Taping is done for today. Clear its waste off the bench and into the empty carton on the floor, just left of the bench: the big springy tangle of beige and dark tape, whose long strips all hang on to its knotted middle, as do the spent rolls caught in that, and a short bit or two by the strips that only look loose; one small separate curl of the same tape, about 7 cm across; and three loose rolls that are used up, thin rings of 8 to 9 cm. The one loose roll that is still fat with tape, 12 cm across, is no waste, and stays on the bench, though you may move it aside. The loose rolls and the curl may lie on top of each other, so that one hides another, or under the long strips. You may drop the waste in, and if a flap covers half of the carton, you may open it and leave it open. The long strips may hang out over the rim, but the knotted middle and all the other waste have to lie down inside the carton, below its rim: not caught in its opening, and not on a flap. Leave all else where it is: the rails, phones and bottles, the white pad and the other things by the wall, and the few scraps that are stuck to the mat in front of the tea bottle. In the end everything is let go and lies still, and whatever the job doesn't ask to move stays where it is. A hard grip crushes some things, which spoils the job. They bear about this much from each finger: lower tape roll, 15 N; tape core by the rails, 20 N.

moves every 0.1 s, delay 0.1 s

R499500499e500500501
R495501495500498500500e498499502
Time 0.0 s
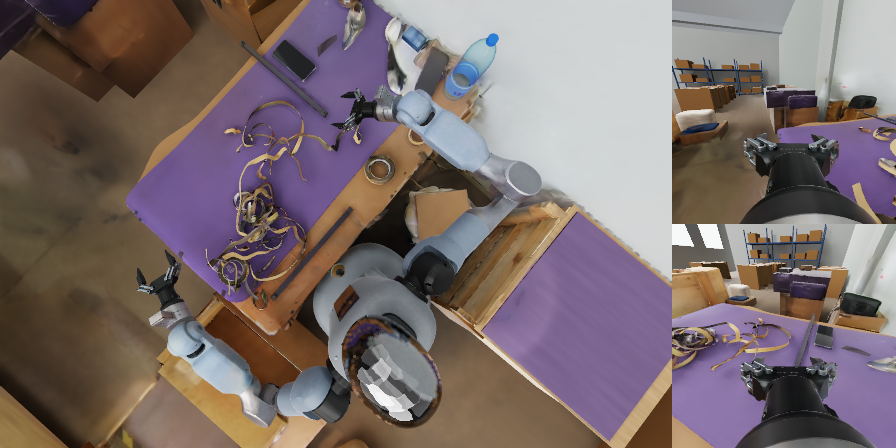C585 R500744372423558527532499595103e628702295 L348740244445523580582502557104e444756120

R489502490500496499500e496498504
R484502485501494499500e494496507
R481502481501492499500e493495508
R479503477501490498500e492493509
R478503474501489498500e490490510
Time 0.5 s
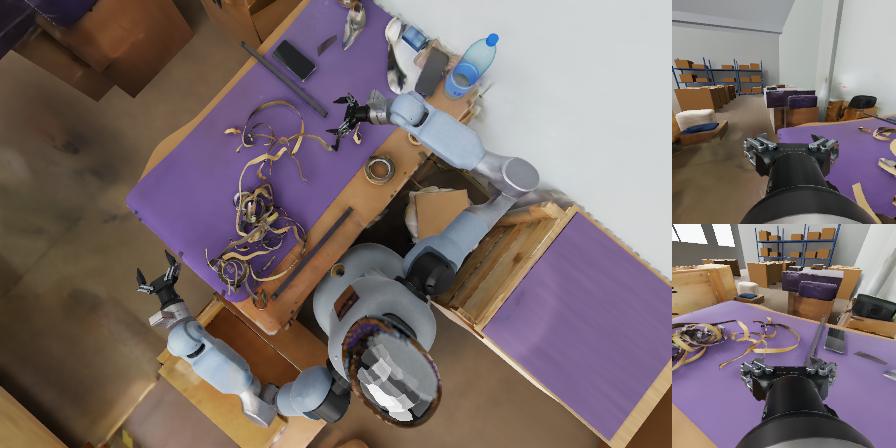C585 R493746366422559520523498597103e625700297 L348740244445523580582502557104e444756120

R479503472502489497500e490488510
R483505471503488496500e491486509
R486505470503487495500e491484508
R492507471503488494500e491481507
R497507473503488494500e493477505
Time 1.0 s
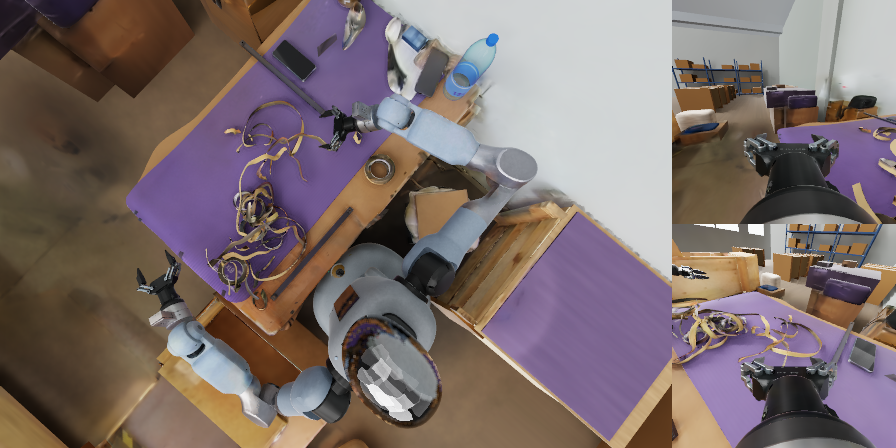C585 R484749350424565505499492600103e620691302 L348740244445523580582502557104e444756120

R504505476503489493500e495472502
R512505482504490492500e497471498
R519506485504491492500e500471495
R526507489504493491500e503471491
R533507492504494491500e506472488
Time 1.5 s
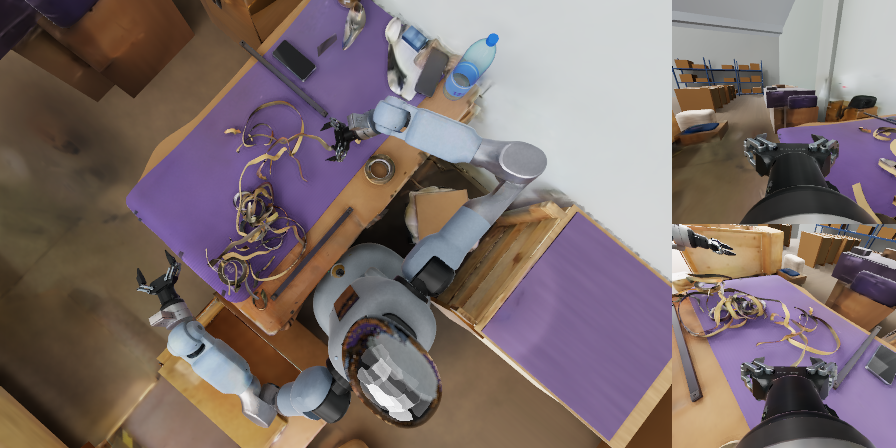C585 R490752342433574497482488598103e619679301 L348740244445523580582502557104e444756120

R539506495503495492500e509474484
R544505497502497492500e511476481
R547504499501499492500e513478478
R550503498500500493500e515481476
R551504497499502494500e517485473
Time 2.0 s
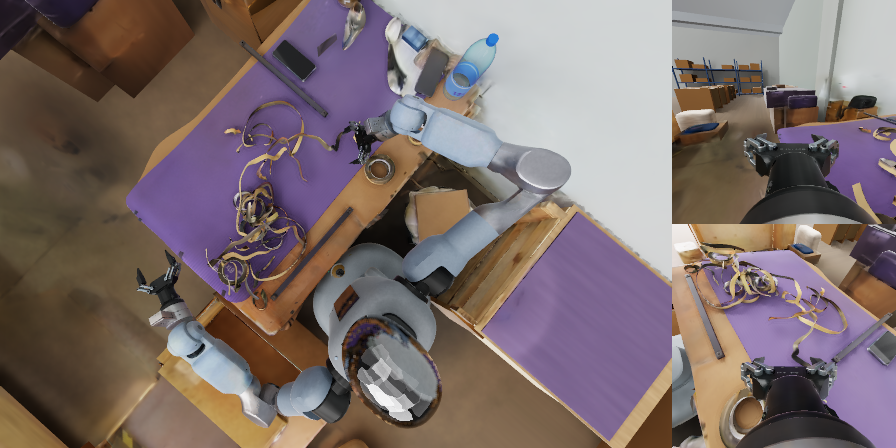C585 R512755340445584496474488596103e624666292 L348740244445523580582502557104e444756120

R550504496499503495500e518489472
R548504493498503496500e518492472
R546504491497503497500e518496472
R542505489497503498500e517499472
R536505487497503500500e516501474
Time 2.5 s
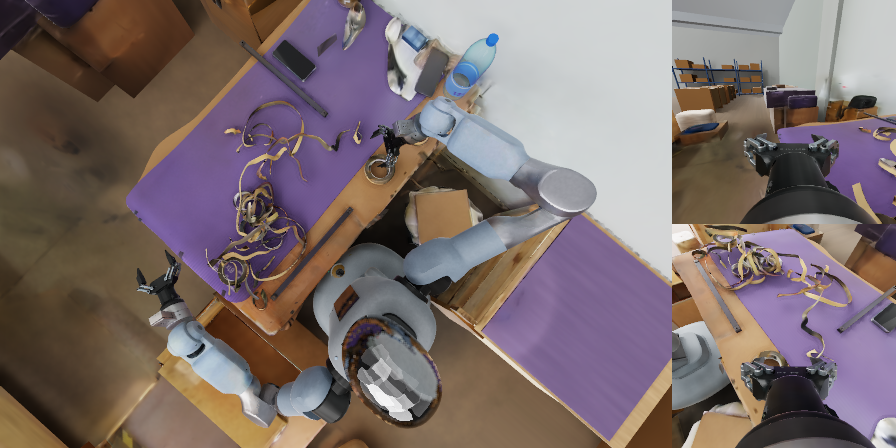C585 R539757336452588496479494598103e633662277 L348740244445523580582502557104e444756120

R531506486497503500500e514503476
R527507486496503500500e512505479
R521505487496503501500e510505483
R516504490498502501500e508504485
R511504492498501501500e506504489
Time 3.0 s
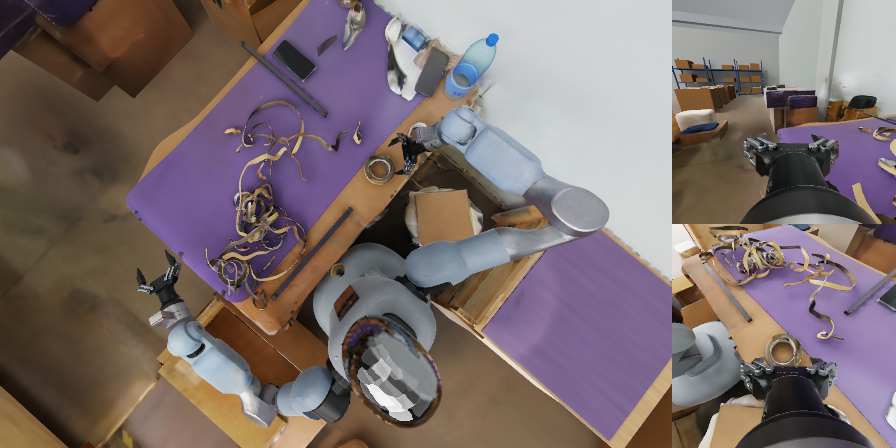C585 R551760330452587493484499599103e639663268 L348740244445523580582502557104e444756120

R505503494e503503494
R502501498e501501497
hold
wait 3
L499504497500499500500e502500497
L495514488501496498500e507499490
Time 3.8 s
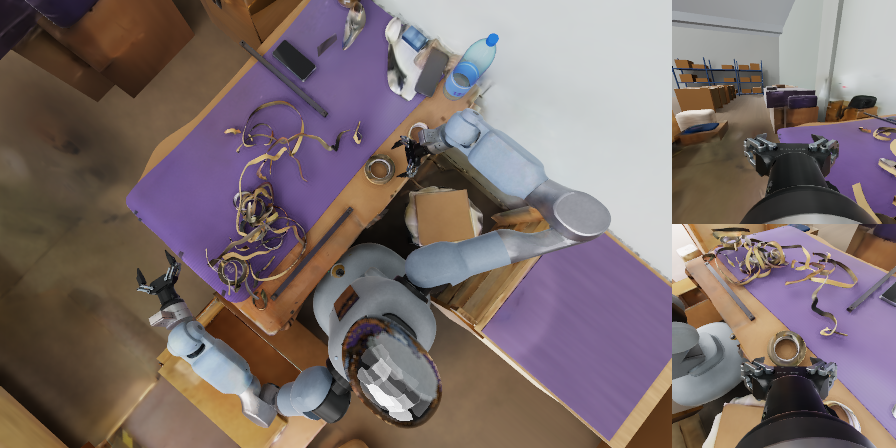C585 R553761329451587492484500599103e640664265 L347741244444523580582502557104e445755118

L491530475502492496500e513497480
L487545460502487494500e520494470
L487560444502483492500e524490463
L488570428501479490500e527485459
L492580411500474488500e528479457
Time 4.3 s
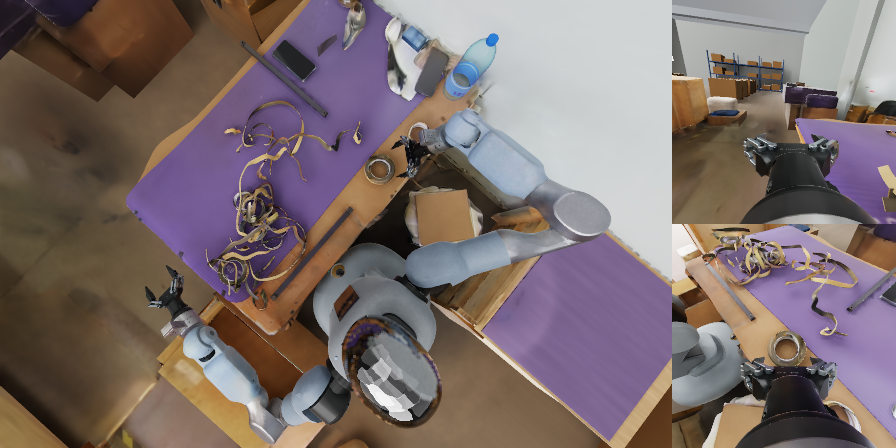C585 R553761329451587492484500599103e640664265 L341759225430525567567491574104e452752107

L499584396499471487500e527473457
L510589383496469485500e524467460
L521586373494467484500e520464464
L534578371493467485500e516462469
L545567374491469486500e512463475
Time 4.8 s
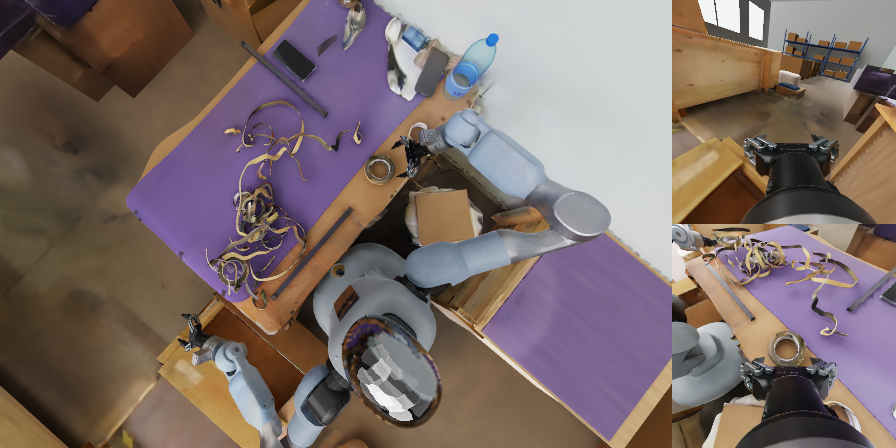C585 R553761329451587492484500599103e640664265 L344801166413546518511483598104e464738088

L551554385490472487500e508466480
L550539403491476489500e504471486
L541525429492483492500e502478491
L525513459495490495500e501487495
L510504485498496498500e500495498
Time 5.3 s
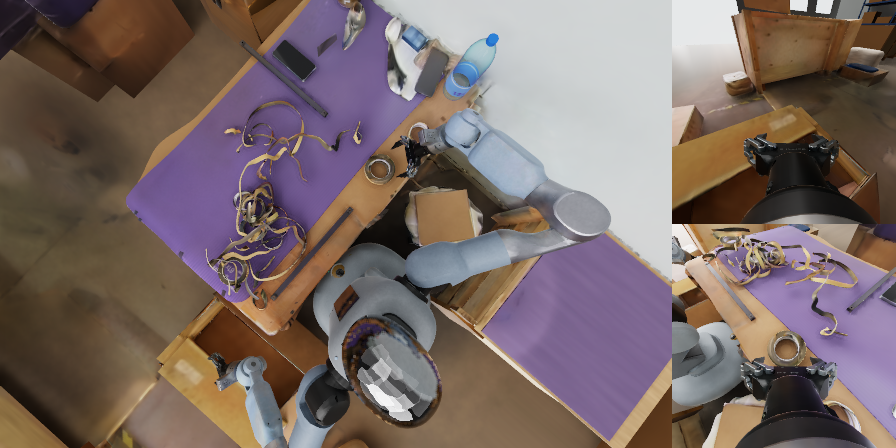C585 R553761329451587492484500599103e640664265 L367824115426562473465500594104e467724079

L501499497
hold
hold
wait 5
L501515500500501500466
L503530500500500500466
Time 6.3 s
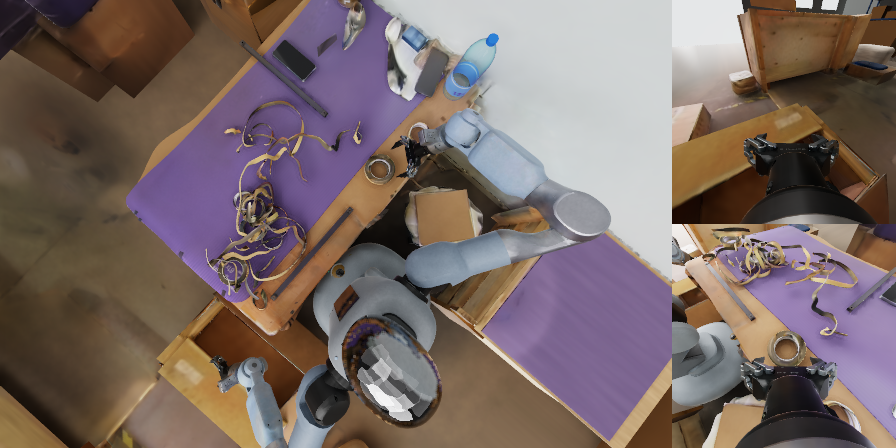C585 R553761329451587492484500599103e640664265 L367825115426561473466500594095e467725080

L507540498500499499476
L504526500500500500493
L504526499500499500465
L504532500500499500466
L507540499500500499476
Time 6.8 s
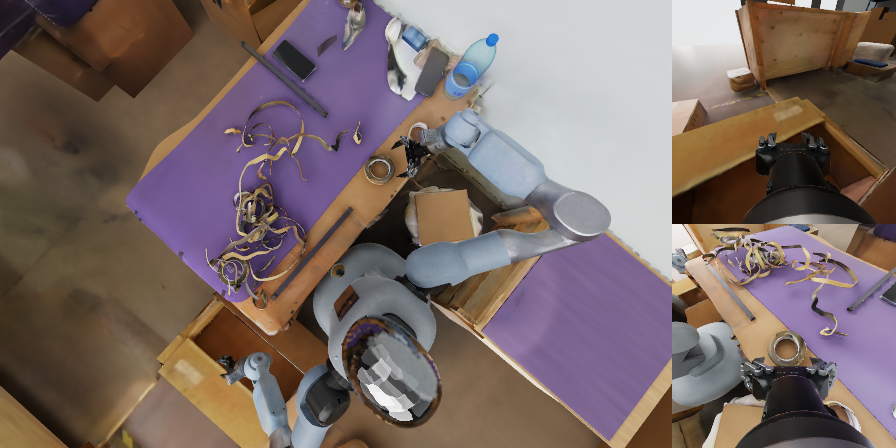C585 R553761329451587492484500599103e640664265 L369840115426561472465500594043e470735084

L504526499500500499493
L503526497500499499469
L501532499500500500470
L505540497500499500480
L504527497
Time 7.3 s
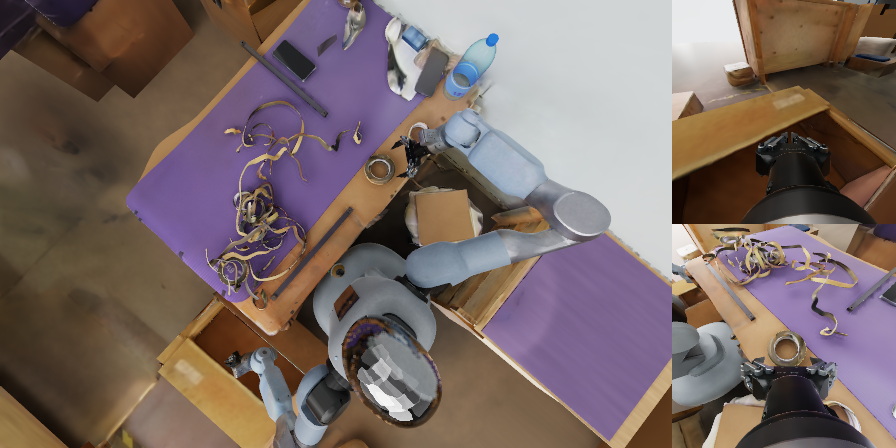C585 R553761329451587492484500599103e640664265 L370854115426561473466500594007e472745089

L499525494500499499496
L493530492
L495537489
L498525491
L491516485
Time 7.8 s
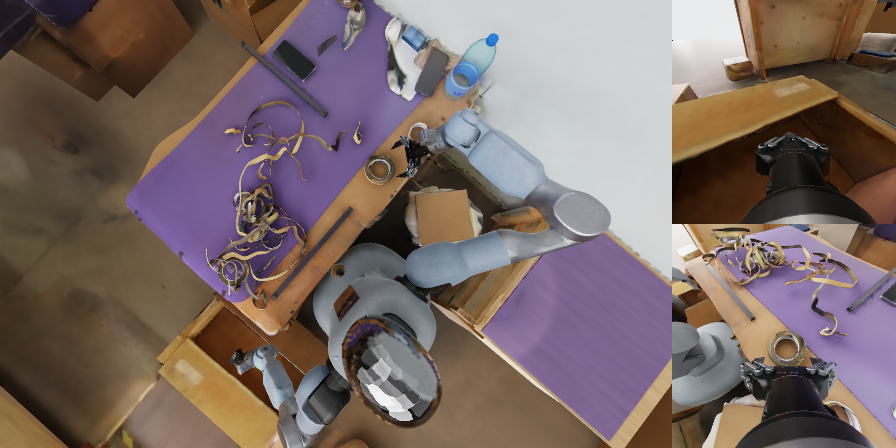C585 R553761329451587492484500599103e640664265 L369869111426562472465500594000e472755097

L482514479
L480515472
L488510480
L486493478
L480480474
